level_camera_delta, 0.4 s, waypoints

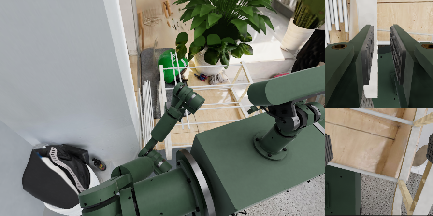R 548 810 634, -11 95 29, 94 0 35, 85. L 52 815 541, -4 98 18, 100 2 10, 16. Camera 1046, 0 78 63, 100 0 0

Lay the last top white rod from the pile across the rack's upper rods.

L403520511484499501501
